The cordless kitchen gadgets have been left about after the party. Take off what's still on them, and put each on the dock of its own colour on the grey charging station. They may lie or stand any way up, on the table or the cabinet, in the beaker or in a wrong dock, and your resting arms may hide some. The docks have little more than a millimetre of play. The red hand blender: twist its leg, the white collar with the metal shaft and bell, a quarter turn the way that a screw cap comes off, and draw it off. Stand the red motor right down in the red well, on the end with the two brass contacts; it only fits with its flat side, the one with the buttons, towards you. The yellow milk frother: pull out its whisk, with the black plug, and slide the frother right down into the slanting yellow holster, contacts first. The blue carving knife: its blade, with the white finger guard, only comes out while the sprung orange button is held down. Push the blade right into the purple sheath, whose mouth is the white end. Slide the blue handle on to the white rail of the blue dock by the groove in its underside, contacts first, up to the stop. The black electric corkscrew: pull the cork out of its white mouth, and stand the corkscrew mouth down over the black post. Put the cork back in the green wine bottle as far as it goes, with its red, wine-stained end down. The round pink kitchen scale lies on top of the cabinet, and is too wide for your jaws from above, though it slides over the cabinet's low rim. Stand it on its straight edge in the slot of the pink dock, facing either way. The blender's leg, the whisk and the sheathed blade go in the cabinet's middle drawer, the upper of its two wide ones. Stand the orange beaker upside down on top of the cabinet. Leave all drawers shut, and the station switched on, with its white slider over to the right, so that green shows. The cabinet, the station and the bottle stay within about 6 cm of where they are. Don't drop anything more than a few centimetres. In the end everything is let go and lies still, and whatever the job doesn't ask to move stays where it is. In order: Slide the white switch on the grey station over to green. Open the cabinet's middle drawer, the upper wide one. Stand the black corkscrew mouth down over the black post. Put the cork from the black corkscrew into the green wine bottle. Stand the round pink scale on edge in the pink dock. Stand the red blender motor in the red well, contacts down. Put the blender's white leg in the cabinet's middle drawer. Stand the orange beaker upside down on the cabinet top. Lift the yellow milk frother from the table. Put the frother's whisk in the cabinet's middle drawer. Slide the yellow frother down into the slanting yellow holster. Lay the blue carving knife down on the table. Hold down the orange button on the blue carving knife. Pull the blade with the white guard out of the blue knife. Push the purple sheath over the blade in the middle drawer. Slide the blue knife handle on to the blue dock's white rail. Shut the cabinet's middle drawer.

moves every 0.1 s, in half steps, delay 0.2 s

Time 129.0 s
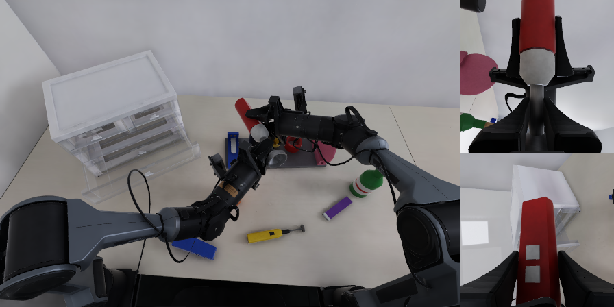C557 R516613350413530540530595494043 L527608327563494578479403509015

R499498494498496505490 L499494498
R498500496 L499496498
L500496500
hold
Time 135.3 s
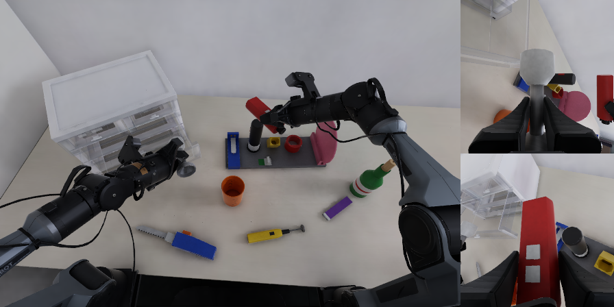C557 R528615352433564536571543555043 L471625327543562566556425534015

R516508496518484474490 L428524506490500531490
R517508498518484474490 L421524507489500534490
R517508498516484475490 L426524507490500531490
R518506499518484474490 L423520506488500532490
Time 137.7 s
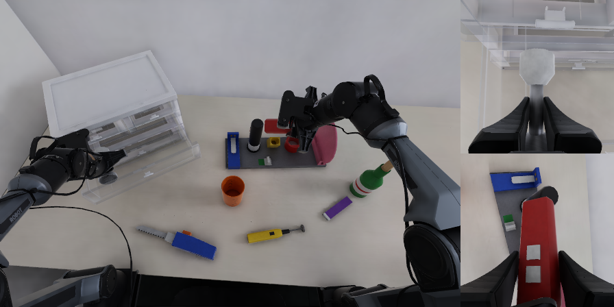C557 R546620350479588543513459590043 L412646330483588544588494546015

R525518525516472459490 L500518496496498497514
R526524527514470458490 L499518494496498497511
R526528527512470459490 L500520491
R527530528511470457490 L505498484
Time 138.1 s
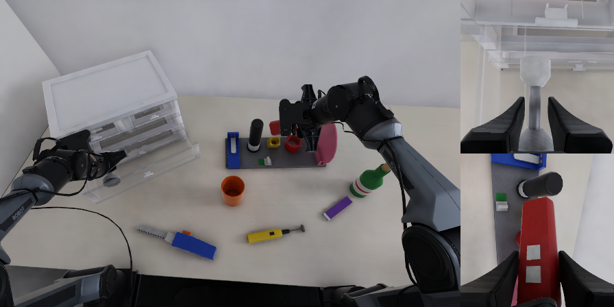C557 R550621353490587548489451587043 L412646331483588545588494546027

R525532529511470457490 L511472478
R524532530511470457490 L513448474497502499500
R524532530511468457490 L513428477
R522534531509468458490 L511426487
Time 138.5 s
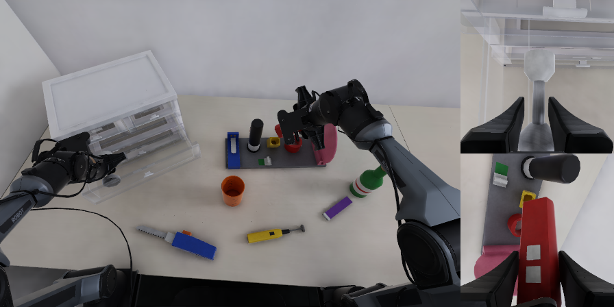C557 R554624356500586551464452580043 L412644328482589542588495548027

R520534532509466458490 L510428492
R517536532507466459490 L509452495
R516536530507466459490 L509472495
R515536531507466459490 L508486498
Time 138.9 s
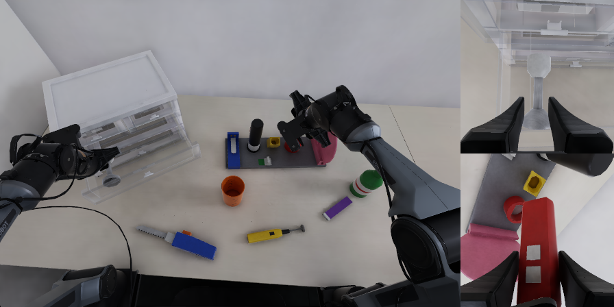C557 R557628360509583555442459570043 L412634326482589543588495547027

R512536530507464459490 L508488498
R509538529506464458490 L507488501
R508538527505464459490 L507488501
R506536527505462459490 L505490502
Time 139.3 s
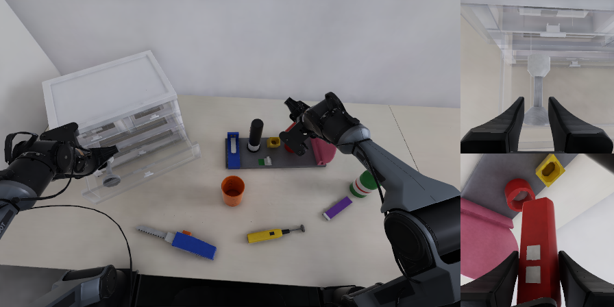C557 R560632364515578560423471557043 L412634326482589542588495547027

R506536527505462459490 L504494500
R502536524504464461490
R500536521502468467490
R497532515502474474490
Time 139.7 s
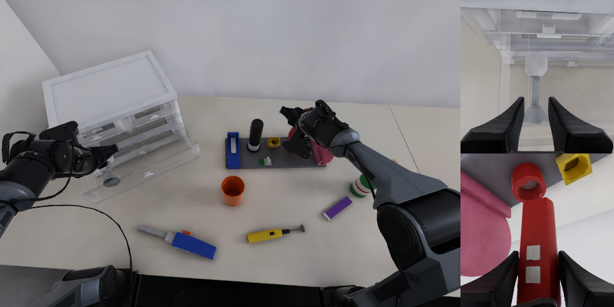C557 R562636367520573565410487542043 L413633326483589543588494547027

R496532509499480482490
R496532505499486489490
R495532503499490494490
R496534502499494494490
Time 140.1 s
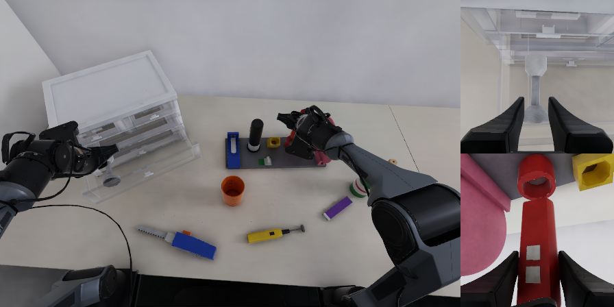C557 R562639369520570568405497532043 L413633326483589543588494547027

R496532502500494496490
R496528502498496496490
R496522500
R496518500
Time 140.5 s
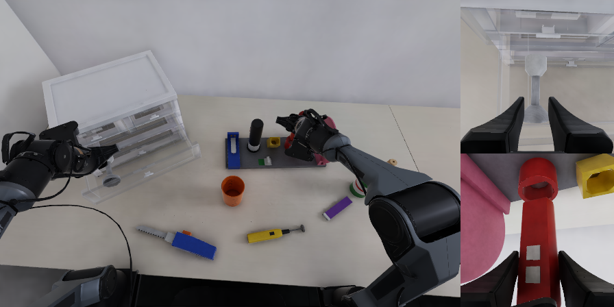C557 R562641369521570569405498531043 L413633326483589543588494547027

R496516500
R497516499
R497516499
R497512499
